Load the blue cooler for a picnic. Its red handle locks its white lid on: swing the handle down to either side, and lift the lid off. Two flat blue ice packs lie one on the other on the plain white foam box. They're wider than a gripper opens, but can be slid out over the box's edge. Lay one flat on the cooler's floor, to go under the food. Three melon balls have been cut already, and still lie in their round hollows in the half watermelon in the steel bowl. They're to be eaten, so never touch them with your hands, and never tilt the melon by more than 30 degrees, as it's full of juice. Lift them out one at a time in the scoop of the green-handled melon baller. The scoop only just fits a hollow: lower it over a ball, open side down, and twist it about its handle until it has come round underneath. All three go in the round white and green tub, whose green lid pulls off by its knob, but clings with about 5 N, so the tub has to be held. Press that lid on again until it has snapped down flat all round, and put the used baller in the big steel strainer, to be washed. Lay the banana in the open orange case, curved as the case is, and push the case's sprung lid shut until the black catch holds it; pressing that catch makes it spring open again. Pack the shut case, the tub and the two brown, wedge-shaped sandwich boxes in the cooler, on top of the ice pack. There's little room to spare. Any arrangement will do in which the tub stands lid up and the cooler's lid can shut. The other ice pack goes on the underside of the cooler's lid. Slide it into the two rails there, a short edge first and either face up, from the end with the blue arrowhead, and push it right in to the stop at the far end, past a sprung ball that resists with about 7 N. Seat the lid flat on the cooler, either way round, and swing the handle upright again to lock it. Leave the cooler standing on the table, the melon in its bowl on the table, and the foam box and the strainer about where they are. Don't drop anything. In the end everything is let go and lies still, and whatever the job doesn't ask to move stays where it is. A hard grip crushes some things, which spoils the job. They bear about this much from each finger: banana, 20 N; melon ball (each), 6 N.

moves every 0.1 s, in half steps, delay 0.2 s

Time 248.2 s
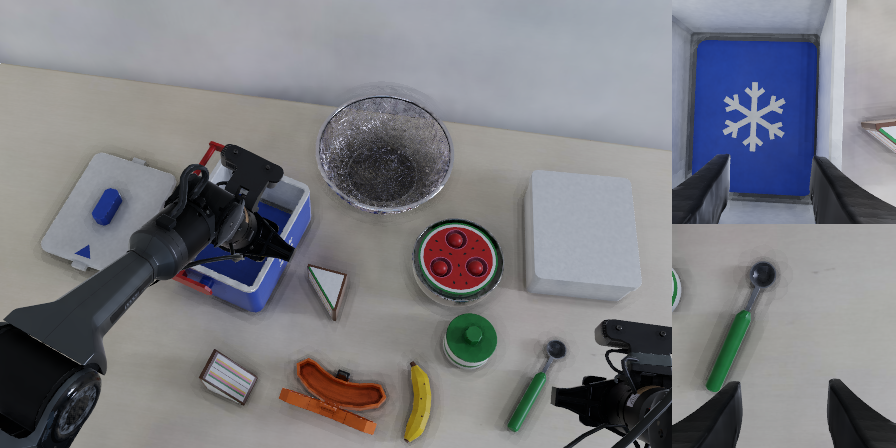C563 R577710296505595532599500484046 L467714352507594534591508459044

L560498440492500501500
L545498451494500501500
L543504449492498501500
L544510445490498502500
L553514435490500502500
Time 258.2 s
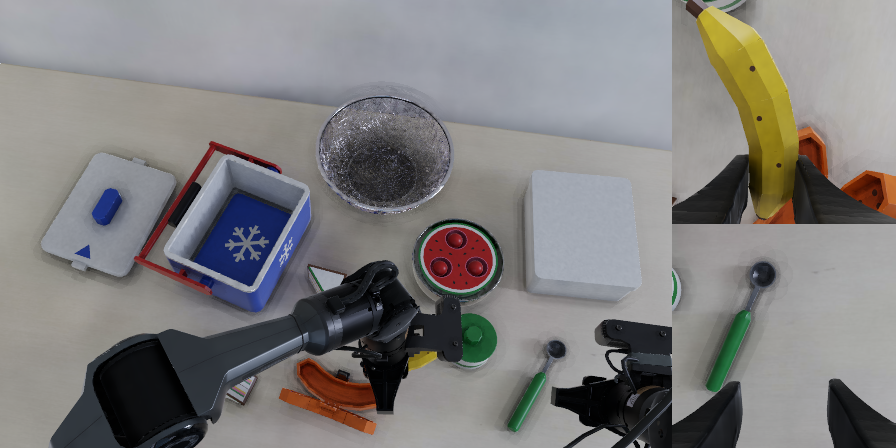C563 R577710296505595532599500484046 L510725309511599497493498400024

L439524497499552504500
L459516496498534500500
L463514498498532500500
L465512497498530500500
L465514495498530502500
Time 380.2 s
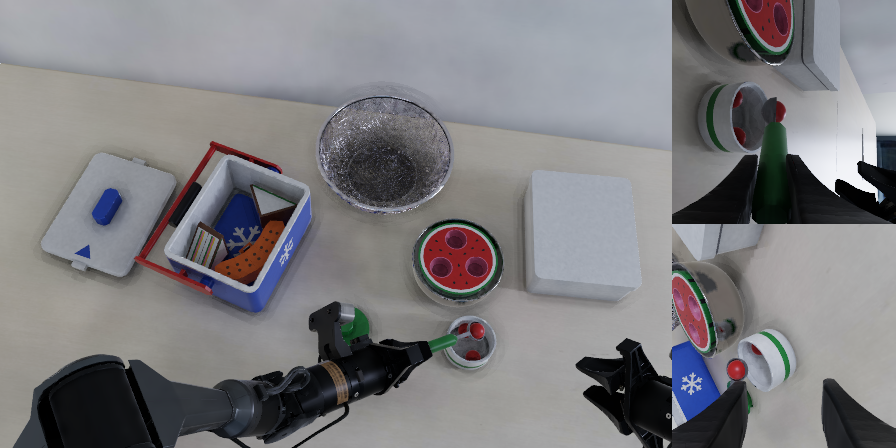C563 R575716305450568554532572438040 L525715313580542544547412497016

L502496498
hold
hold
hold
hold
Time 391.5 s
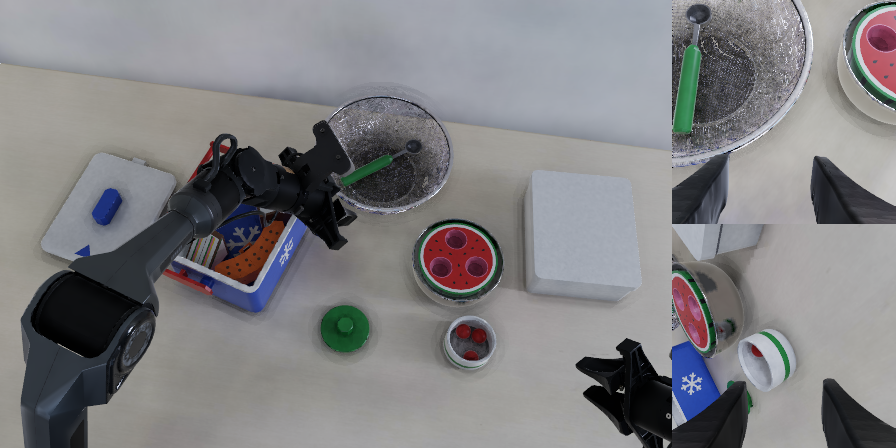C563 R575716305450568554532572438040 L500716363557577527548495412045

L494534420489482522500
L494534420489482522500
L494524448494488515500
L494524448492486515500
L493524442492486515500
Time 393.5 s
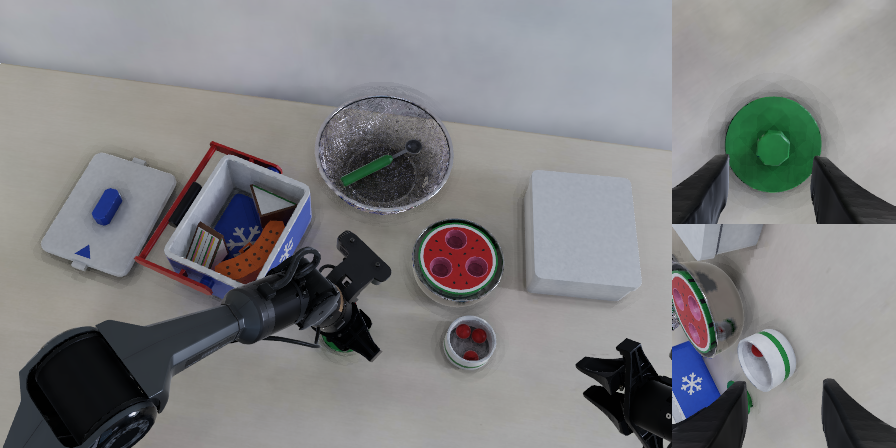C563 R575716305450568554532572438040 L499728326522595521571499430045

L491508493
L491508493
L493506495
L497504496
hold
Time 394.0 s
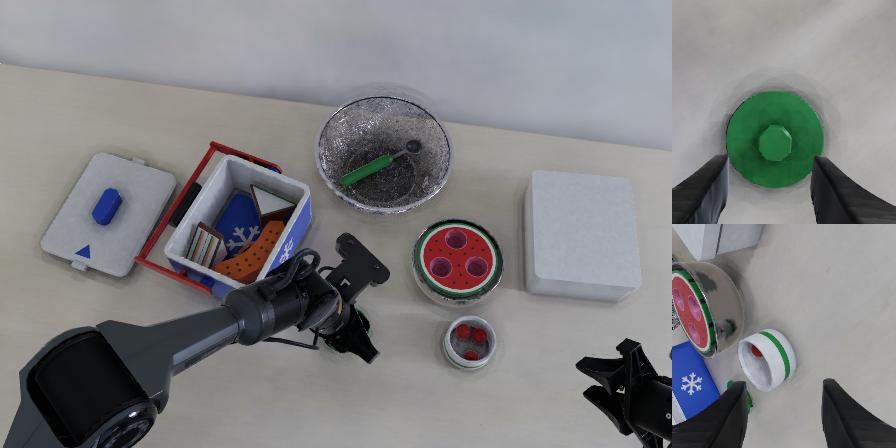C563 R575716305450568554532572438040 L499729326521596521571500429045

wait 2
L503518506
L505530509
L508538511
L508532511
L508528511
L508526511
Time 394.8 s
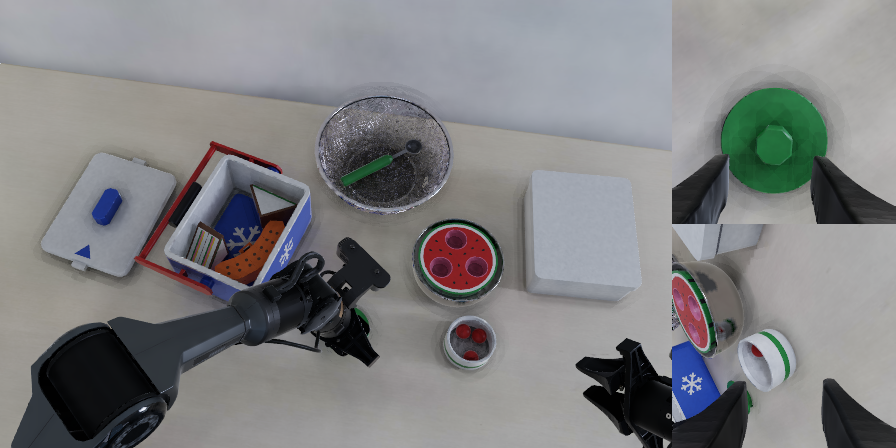C563 R575716305450568554532572438040 L499733326520596520570500429045

L506526511
L506524511
L506522513
L506522513
L506518513
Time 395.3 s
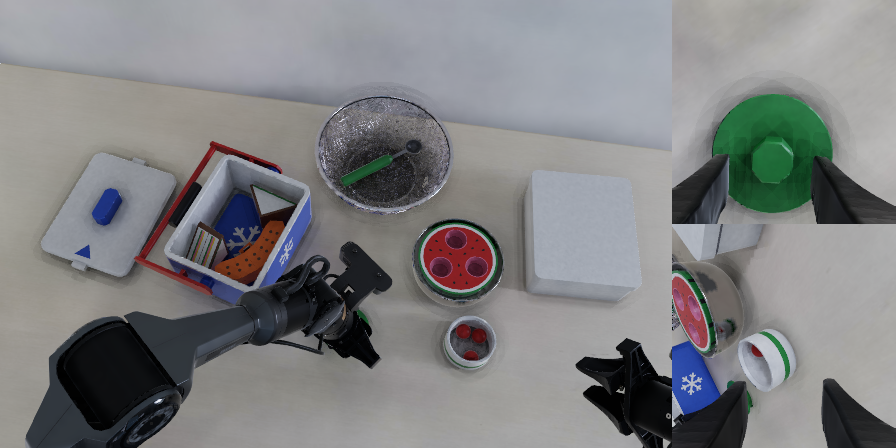C563 R575716305450568554532572438040 L500737327520596520570500429045

L506512511
L506506511
L506504511
L504504512
L503504510502498498492
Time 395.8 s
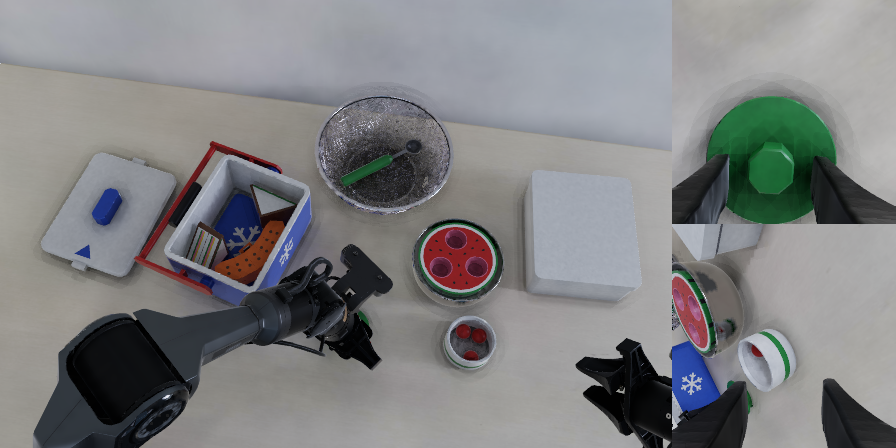C563 R575716305450568554532572438040 L500739327520596520570500429045

L505504509502498498492
L503504506502498498485
L501504504500498500485
L496504501500500500485
L496504499498500502485
L495504497498500502486
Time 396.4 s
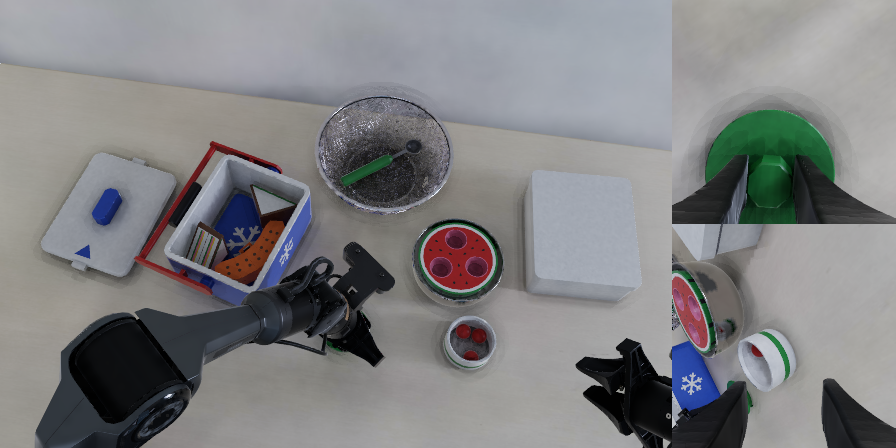C563 R575716305450568554532572438040 L501739328521595521571500429022

L495504497498500502492
L495504497498500502492
L495504497498500502492
L497504496
L498504498
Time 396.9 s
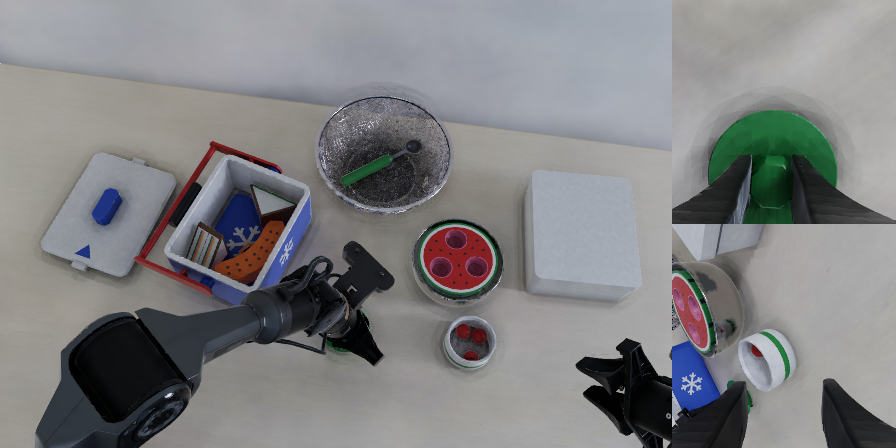C563 R575716305450568554532572438040 L501739328521595521571500429022

L498504498
L498502498
L498502498
hold
L525486494500500498490
L553468490
L583448485501498496490
L606428482503498493490
L617412486506498489490
L620404488506498489490
L617404486506498489490
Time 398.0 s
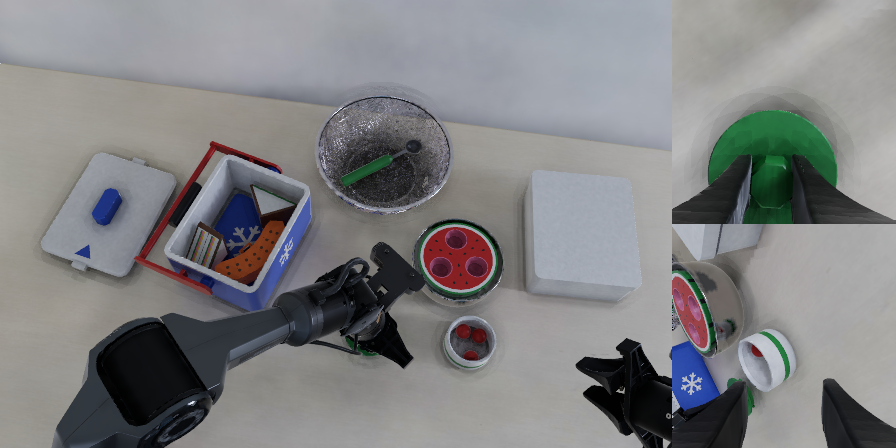C563 R575716305450568554532572438040 L515733326519596520572500430022

L615404484504498489490
L603428484503498491490
L585450485503498493490
L569468487501498494490
L557472489501498494490
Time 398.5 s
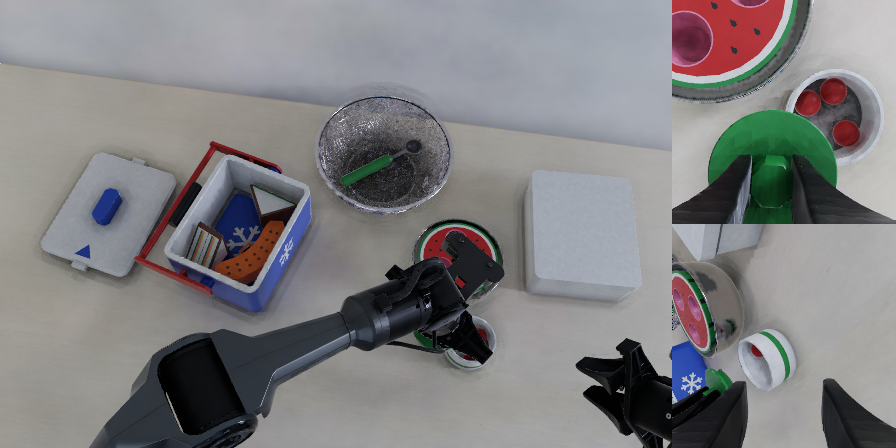C563 R575716305450568554532572438040 L536723324520596522573500432022

L542468494503498493490
L532474495503500493490
L526480496503500493490
L524484496503500493490
L524484496503500493490
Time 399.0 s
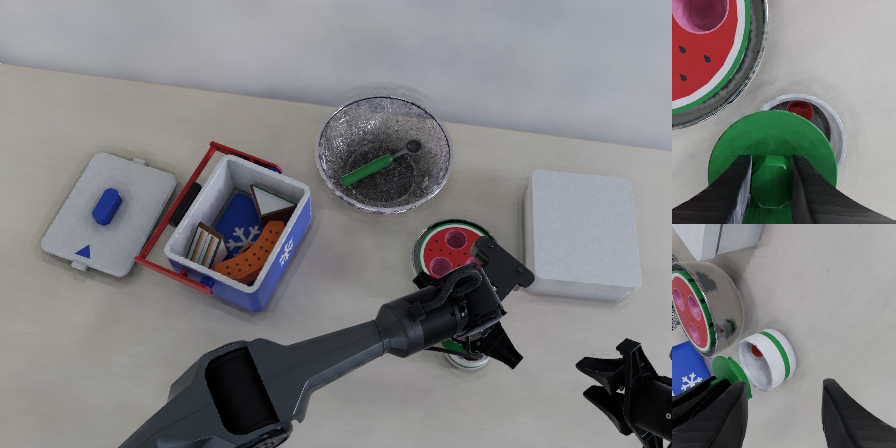C563 R575716305450568554532572438040 L542725323518596521574501433022

L524480496503502491490
L524478496503502491490
L524478496503502491490
L523474494503502491490
L521470495503502491490
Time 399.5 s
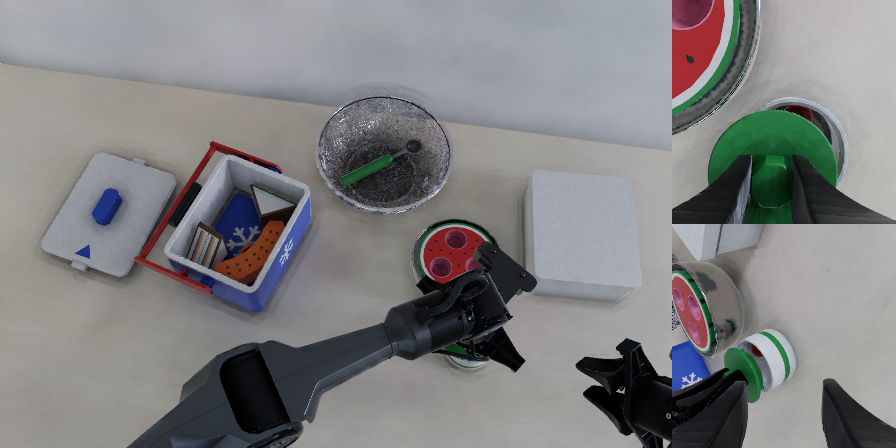C563 R575716305450568554532572438040 L543729323516597521574502433022

L517470495503502491490
L517468495503502491490
L516468496503502491490
L516468496503502491490
L514472496503502491490
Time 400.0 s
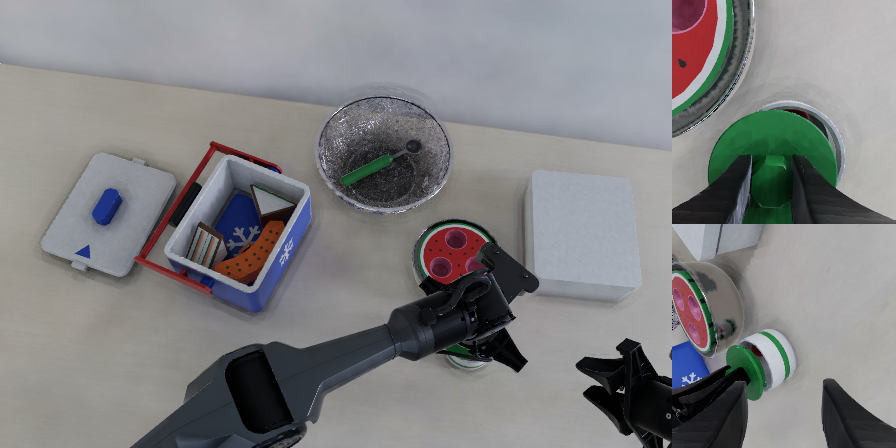C563 R575716305450568554532572438040 L544729323516597521574502433022

L512474498503500491490
L510478500501500494490
L506488501
L504496499
hold
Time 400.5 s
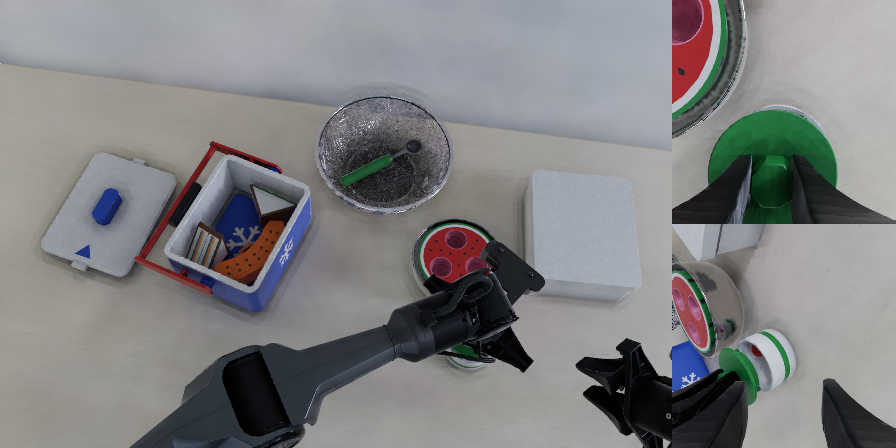C563 R575716305450568554532572438040 L545725322519596522574501433022

hold
L502508500506500487490
L506514499514500474490
L507518503512500476490
L507518505508500487490
L503516504503500495490
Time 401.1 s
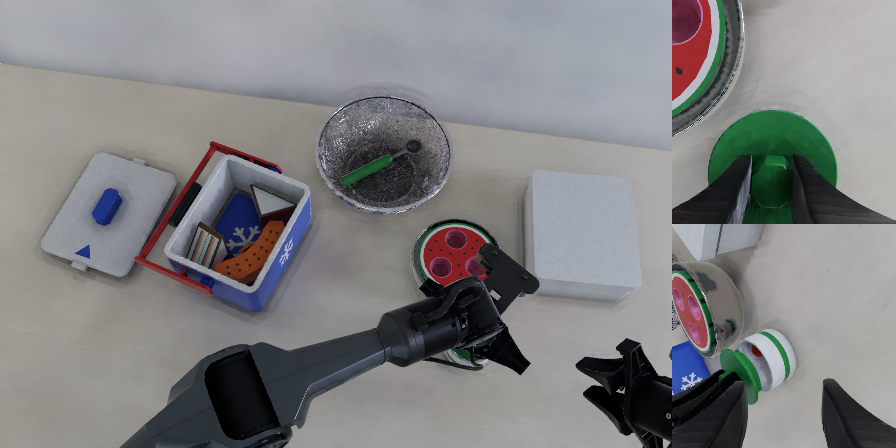C563 R575716305450568554532572438040 L546727322528592526574496433022

L496516503
L492514501
L488512498
L488510498
L488510498501500504490
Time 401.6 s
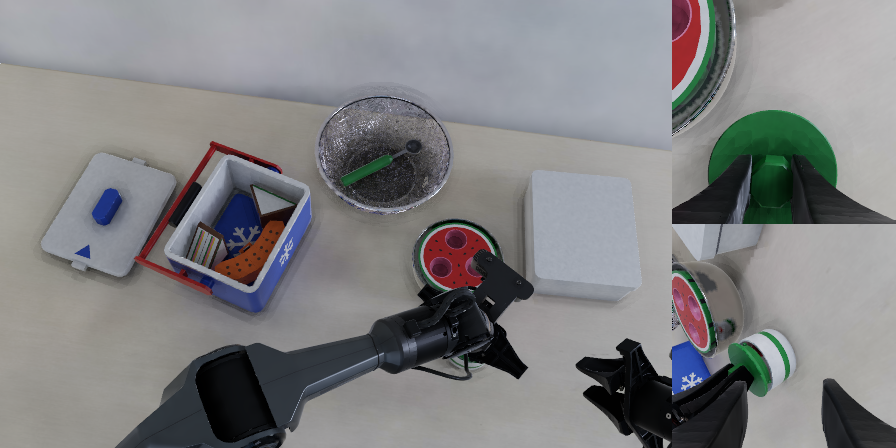C563 R575716305450568554532572438040 L546729322531591526574494433022

L490512502500500510490
L493516505496500515490
L490522503495500517490
L488528502493502517490
L486528500495502517490
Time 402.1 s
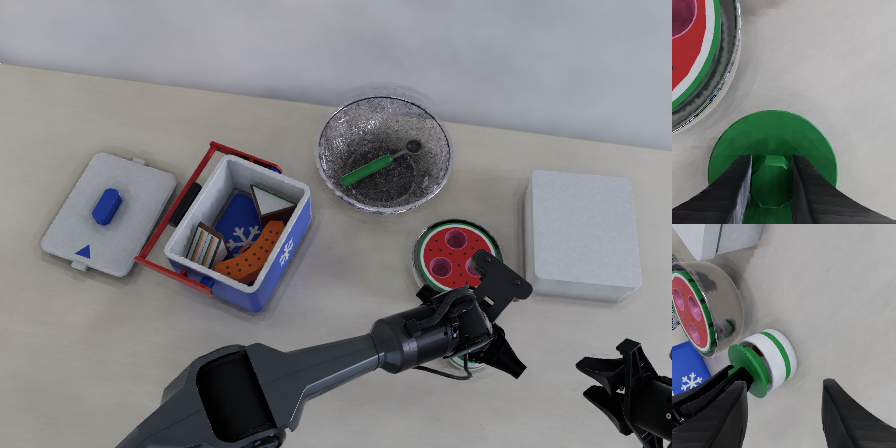C563 R575716305450568554532572438040 L546729322527593526575496434022

L486530498493502517490
L484534498493500517490
L483538496493500517490
L483538496492500515490
L483536496494502513490
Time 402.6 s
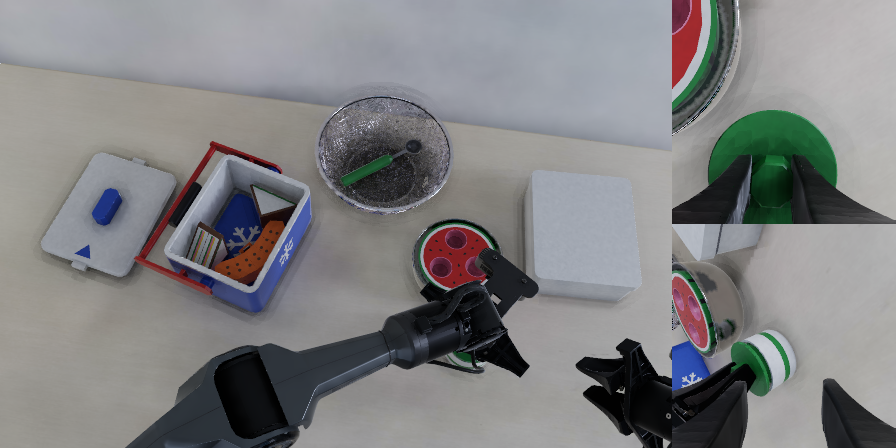C563 R575716305450568554532572438040 L546730322522595523575499434022

L481536497496502511490
L481536497496502511490
L483536496496500511490
L481536497496500511490
L483534496495500509490
L485530496495500509490
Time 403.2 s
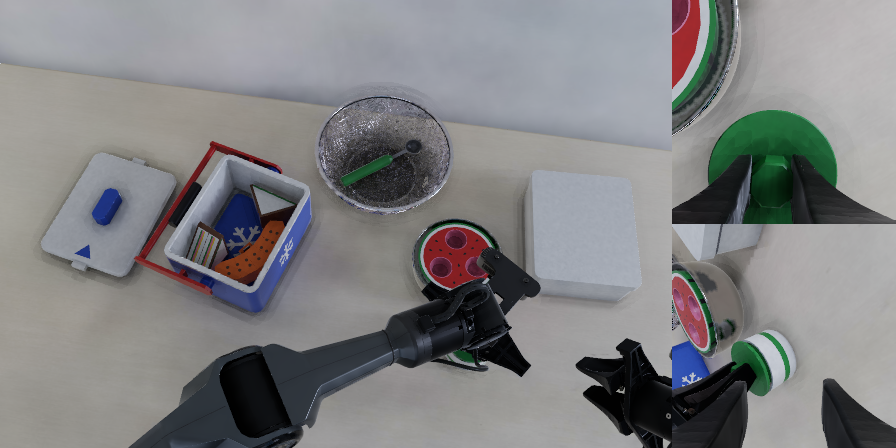C563 R575716305450568554532572438040 L546731322521595523575500433022

L489522496497500507490
L489520496497500507490
L491520497
L491520497
L491520495
L491518497
L491518497
L491518497
L491518497
L491518497
L491518497
L491516497
L491516497
L491518495
L491518497
L494502499500500502490
L496486499502500498490
L494462499
L490438500
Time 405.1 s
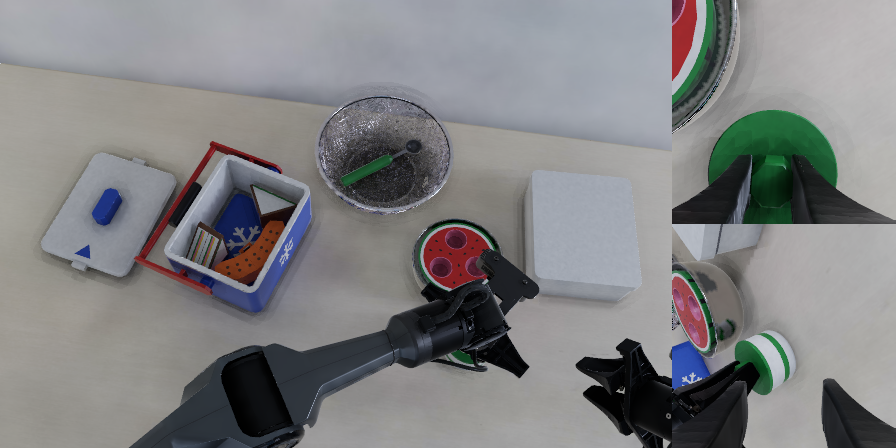C563 R575716305450568554532572438040 L545731322520595522574500433022

L455416499503492495490
L425394501506484489490
L412374507511478480490
L415362515516474471490
L416364517518474471490
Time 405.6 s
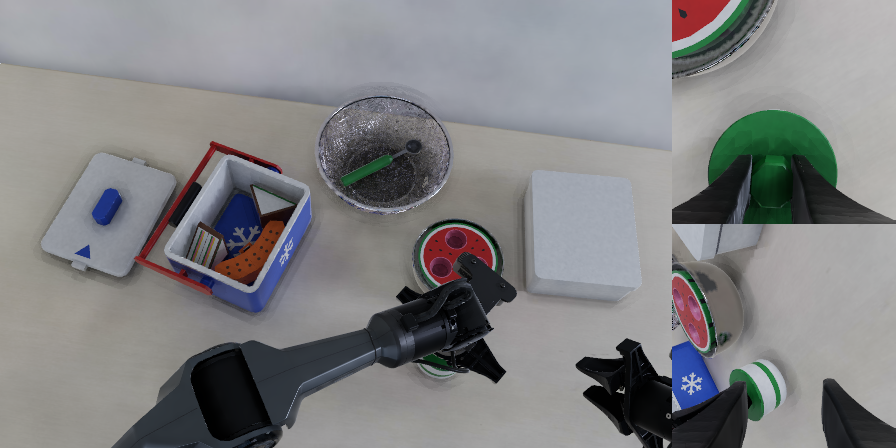C563 R575716305450568554532572438040 L531725319513597520578502437022

L413368515518476471490
L411372514516476473490
L409374514516476475490
L407374512516474475490
L404376511518474475490
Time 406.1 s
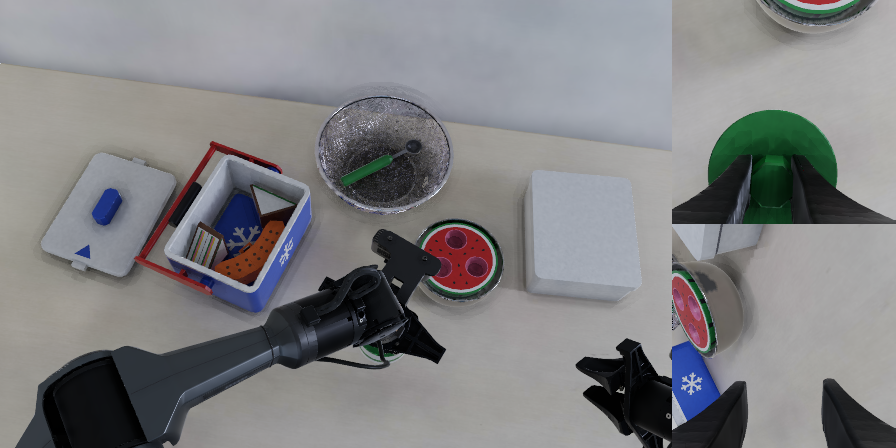C563 R575716305450568554532572438040 L509707319517595527587498451022

L398380509517474477490
L394384510515474479490
L404402523513474482490
L416422533512472484490
L425436540510474486490
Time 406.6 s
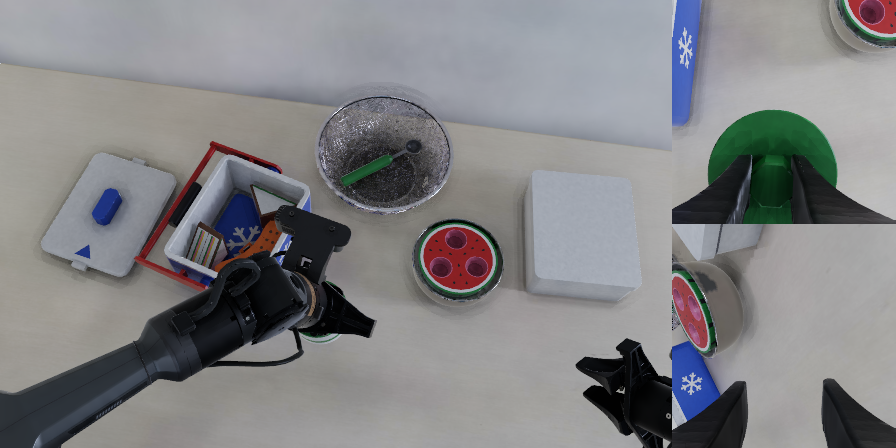C563 R575716305450568554532572438040 L487690321519592536594493467022

L437456552508474489490
L447472563507474491490
L456482569505474493490
L476478552507484493490
L485480559509484493490
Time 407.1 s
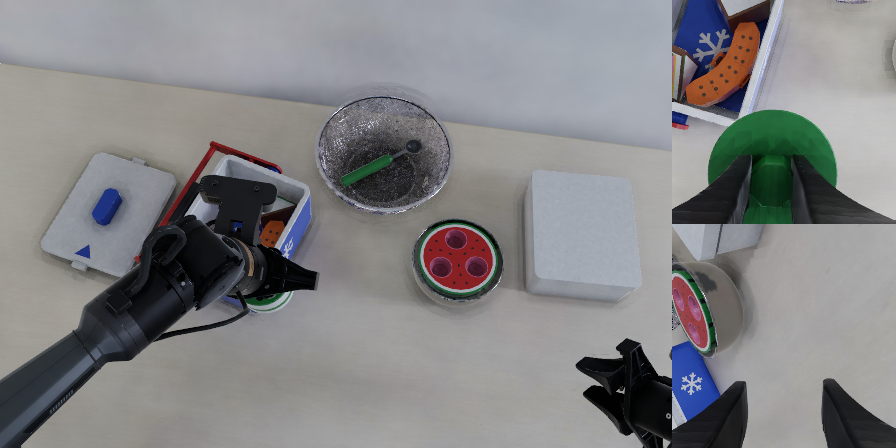C563 R575716305450568554532572438040 L472689331511592537599493487022

L486484569509482493490
L482490582507478495490
L490480564511484492490
L490480566511484492490
L487484575511480494490
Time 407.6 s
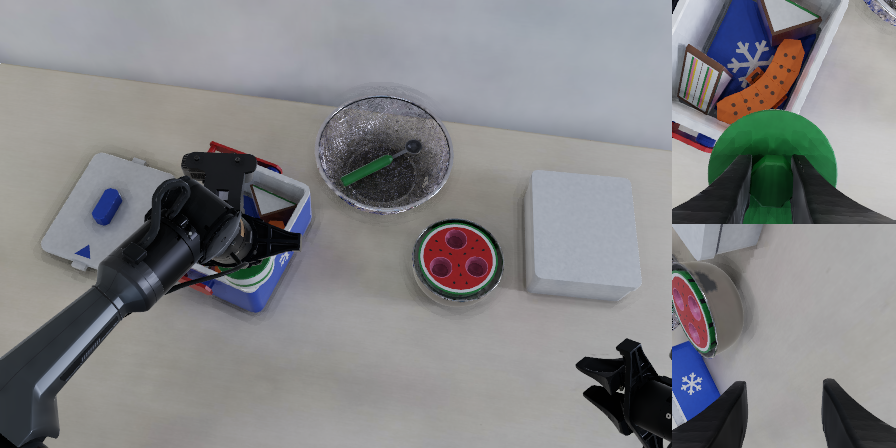C563 R575716305450568554532572438040 L466696341503594533600496500022

L485490587509476495490
L490480566511482494490
L486480567511482494490
L482480569510480497490
L483482573510478497490
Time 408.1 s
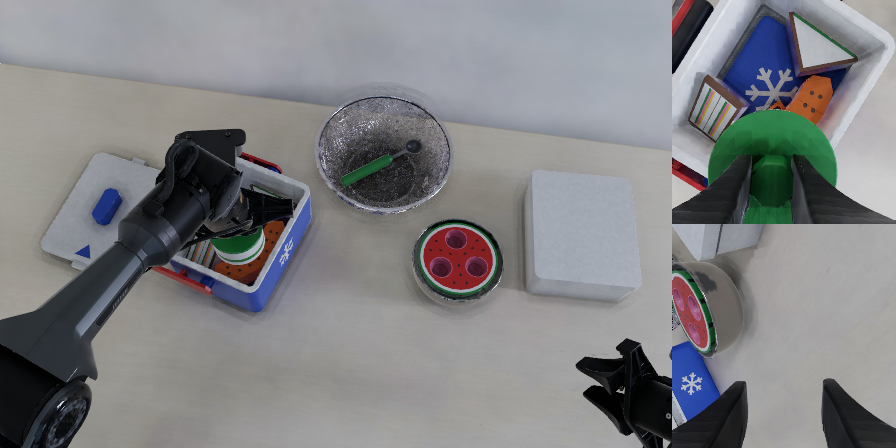C563 R575716305450568554532572438040 L463702353498595530599498511022

L482482566510480497490
L486476557512484496490
L489470550514486498490
L491466546514488498490
L494462541514490498490
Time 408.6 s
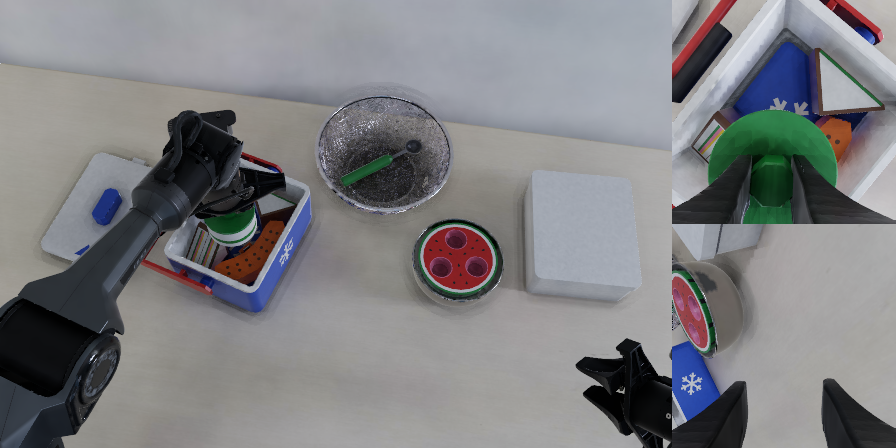C563 R575716305450568554532572438040 L459708362494596526597500523022

L494460537514492498490
L493460535514492498490
L493460535514492498490
L495460535516492498490
L495458533516494498490
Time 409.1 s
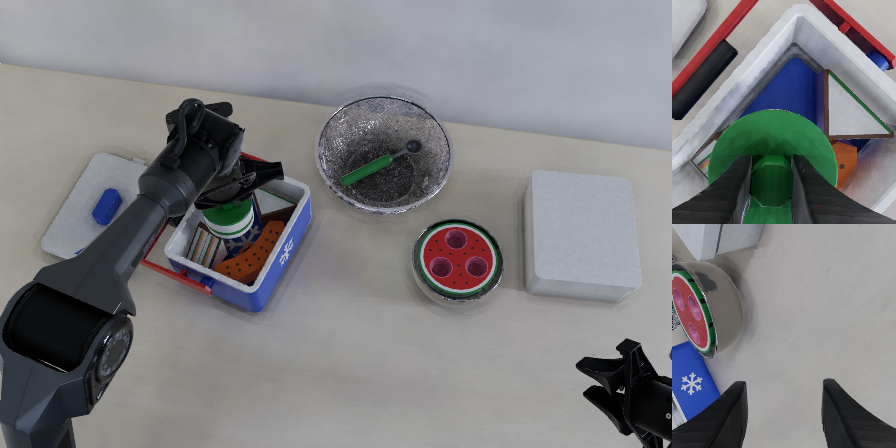C563 R575716305450568554532572438040 L457710366492597524596502527022

L498454529516494498490
L500452524516496496490
L499450520516496496490
L501452520516498496490
L501452520516498496490
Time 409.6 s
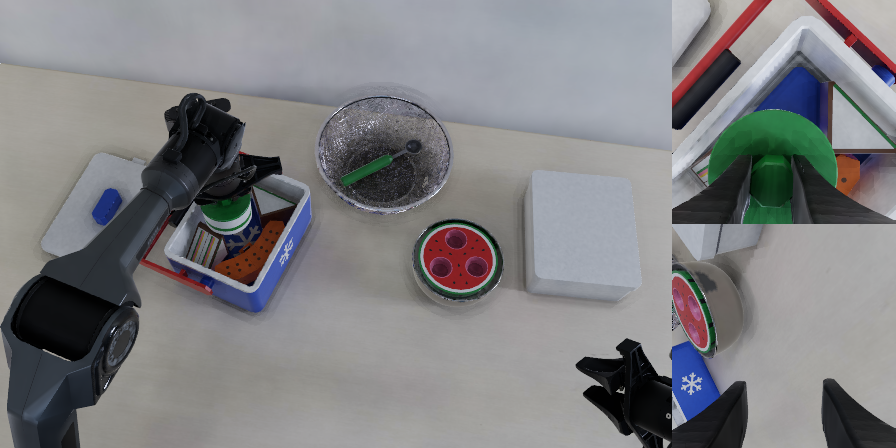C563 R575716305450568554532572438040 L456711368491597523596503529022

L503450520517498495490
L502456516516498498490
L502466512512498498490
L502480510508500499490
L503492506
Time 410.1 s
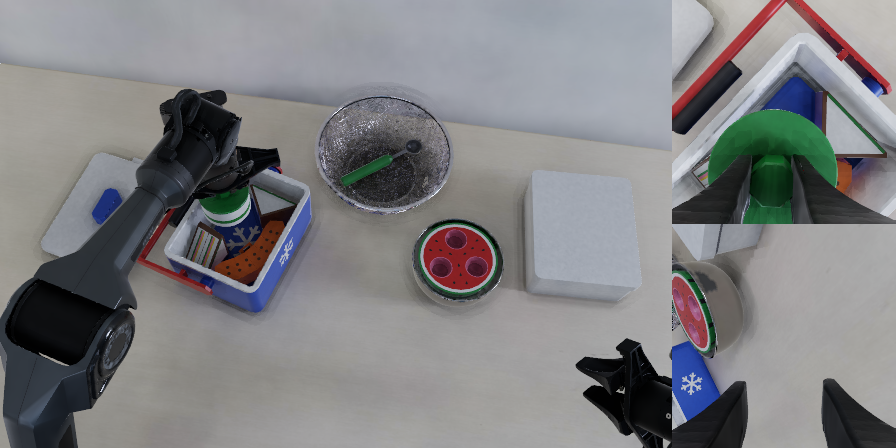C563 R575716305450568554532572438040 L456706370491596528595500530022

hold
hold
hold
hold
hold
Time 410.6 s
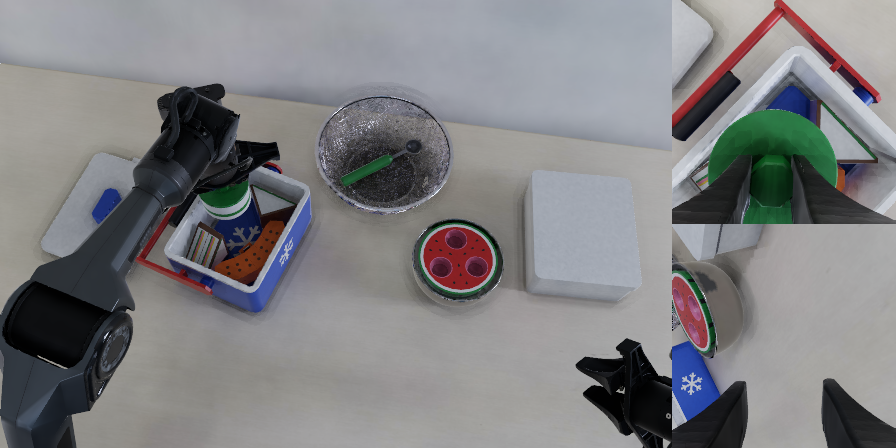C563 R575716305450568554532572438040 L457705371492595530595499530022

hold
hold
hold
hold
hold
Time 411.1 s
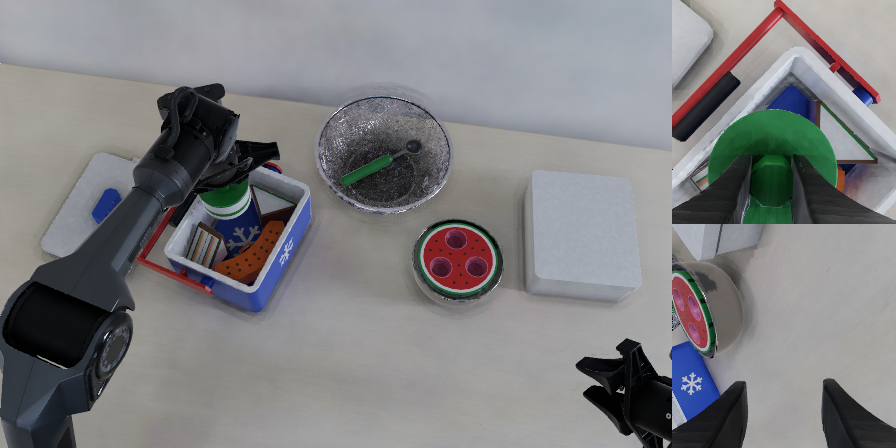C563 R575716305450568554532572438040 L457705371492595530595499530022

hold
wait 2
L500522500498500500490
L502542500496500503490
L502558498
L499570496494498503490
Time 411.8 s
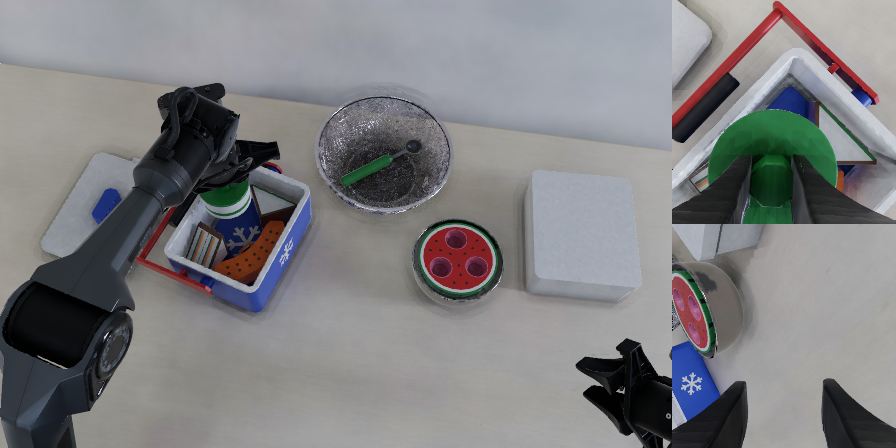C563 R575716305450568554532572438040 L457705371492595531595498530022

L501574494494500501490
L501572496
L501564496
L501558496
L499550494
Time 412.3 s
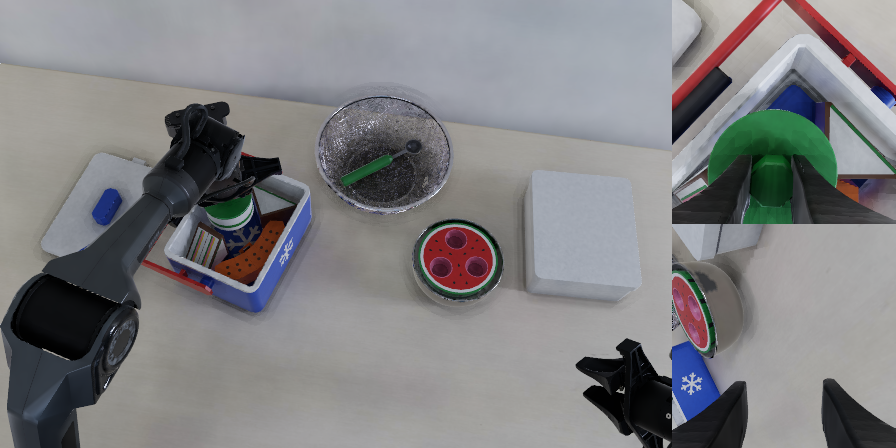C563 R575716305450568554532572438040 L457717371492595530596499530022

L499538494
L499534494
L499534492
L499536492
L499536492
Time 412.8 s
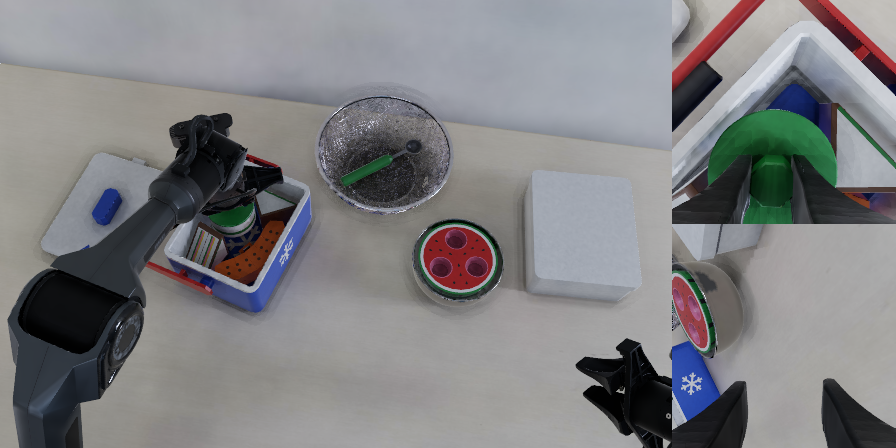C563 R575716305450568554532572438040 L457722372492595530596499530022

L499536492
L499534492
L499528492
L499524492
L498520490
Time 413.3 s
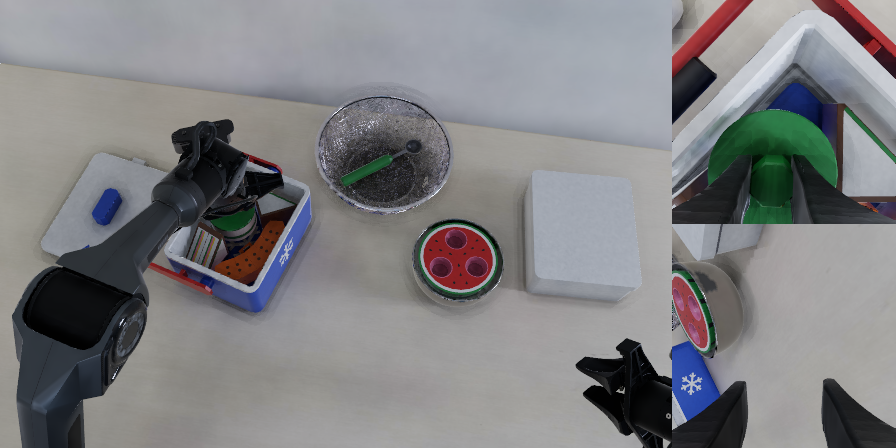C563 R575716305450568554532572438040 L457725372492595530595499530022

L498518490
L498518490
L498518490
L499514492
L501510494
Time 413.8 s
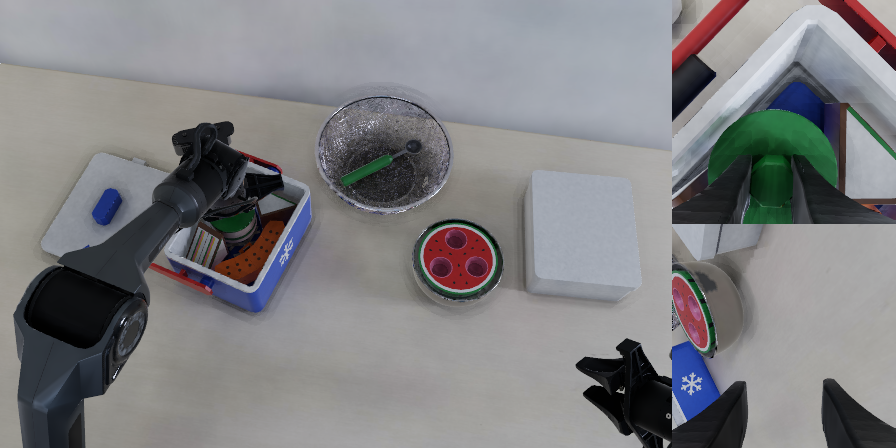C563 R575716305450568554532572438040 L456726371491595529595499530022

L502504498
hold
hold
hold
hold
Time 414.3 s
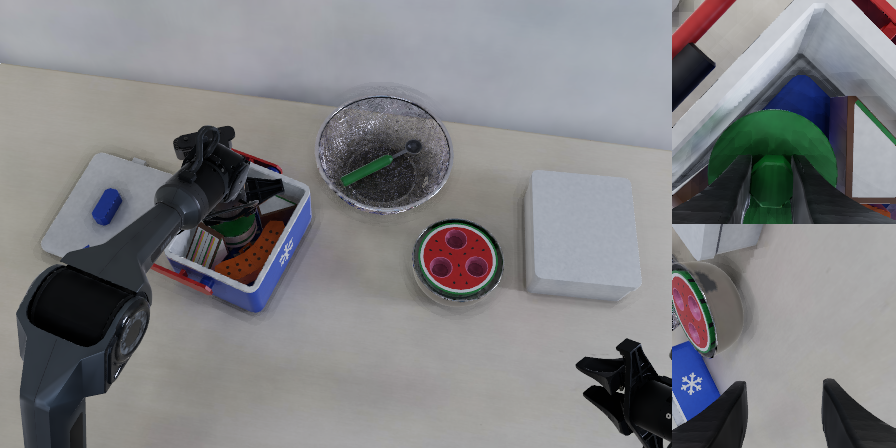C563 R575716305450568554532572438040 L456728371491596528595500530022

hold
hold
hold
hold
hold
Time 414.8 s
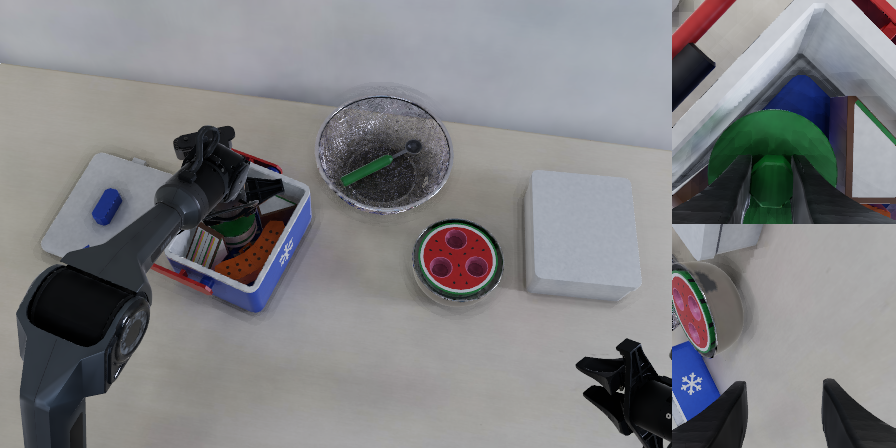C563 R575716305450568554532572438040 L456728371491596528595500530022

hold
hold
hold
hold
hold
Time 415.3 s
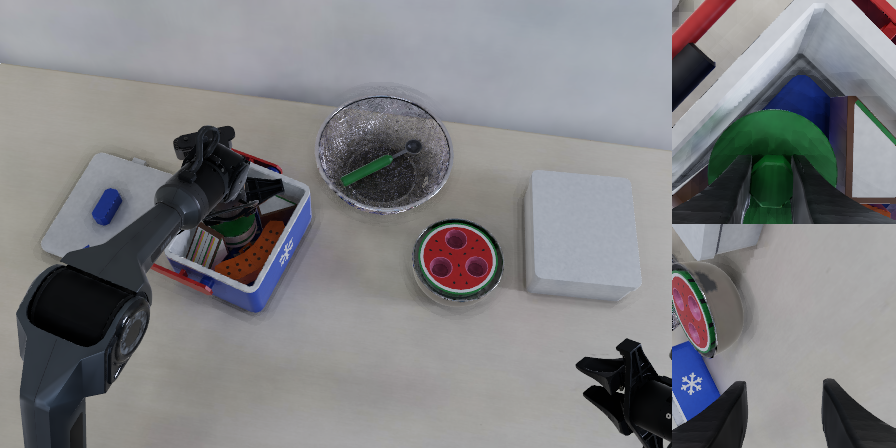C563 R575716305450568554532572438040 L456728371491596528595500530022

hold
L500500500500500500515
L500500500500500500515
L500500500500500500509
hold
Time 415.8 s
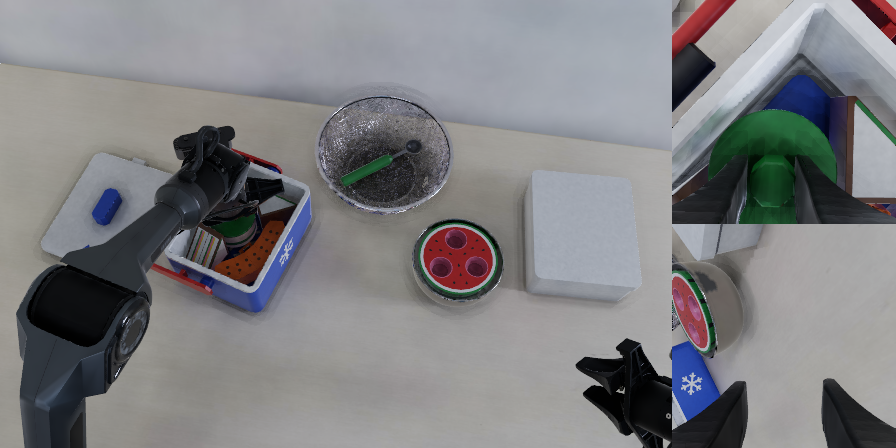C563 R575716305450568554532572438040 L456728371491596528595500530035

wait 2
L502468490
L503436481
L469412482500510502500
L432404490500522502500
L413442501500530502510
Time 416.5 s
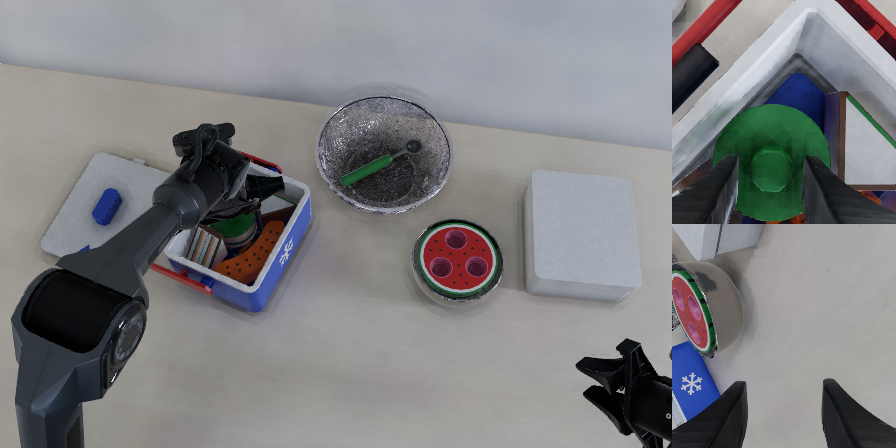C563 R575716305450568554532572438040 L457723369491595529596500529035

L406482506500532500510
L411512503498532500505
L438518501498524498500
L440516505500524498500
L434516506502526498500
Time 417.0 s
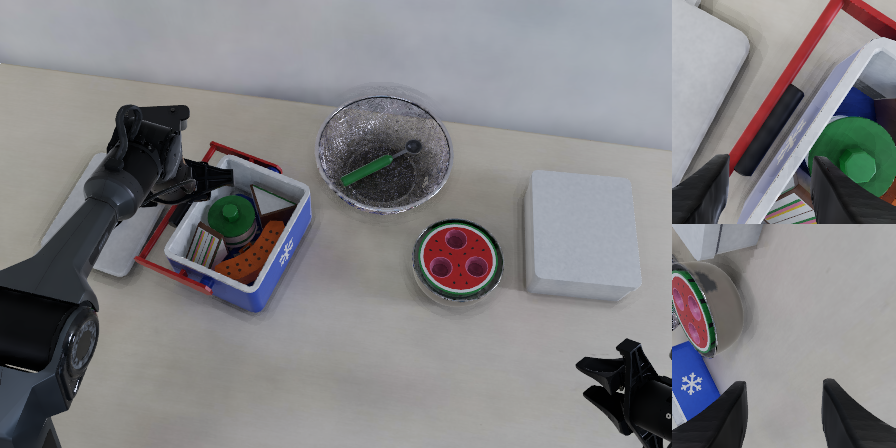C563 R575716305450568554532572438040 L438715370496595529600502509045

L424520508504530499500
L438518505502522500500
L438518507502524500500
L434524508502524498500
L432526506500526498500
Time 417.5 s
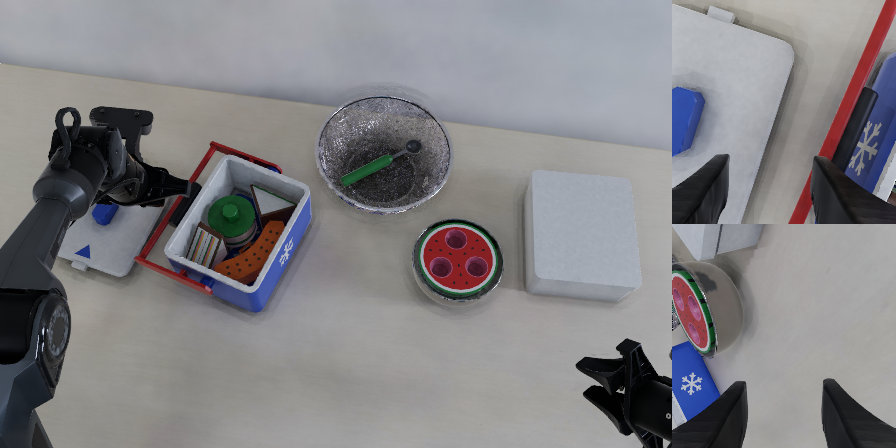C563 R575716305450568554532572438040 L425718371501595531600502492045

L436524506500522498500
L448520506500520498500
L461512508502516498500
L469508509502514498500
L475506506502510498500
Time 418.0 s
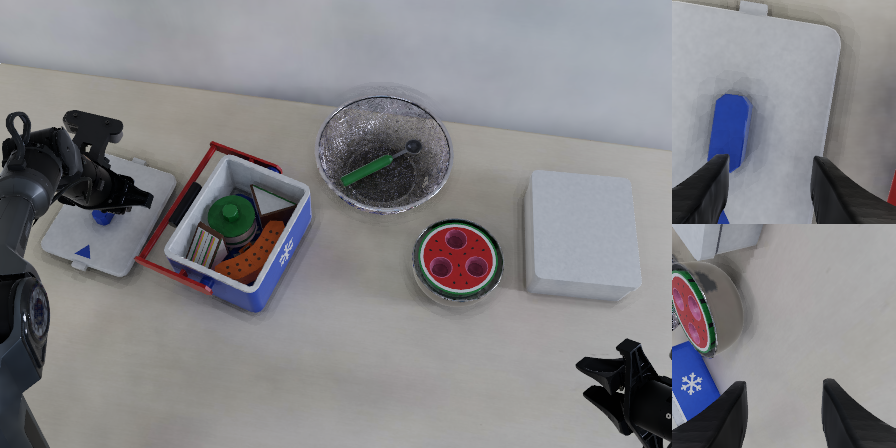C563 R575716305450568554532572438040 L413722372506595530597501477045

L479504505502508498500
L482504503500506498500
L482504503500506498500
L484504500499506496500
L484506500499506496500
